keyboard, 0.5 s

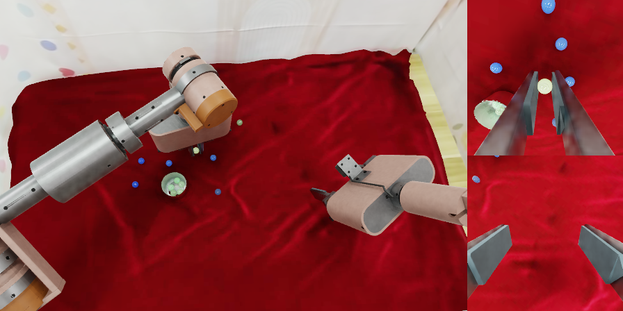R 195 582 184, -31 87 39, 77 -1 64, 67. L -67 644 275, -3 100 2, 94 2 33, 12. Camera 695, 2 93 38, 100 -2 0

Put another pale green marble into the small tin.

L> a47 r14 s63 k11 e20 j1 x4
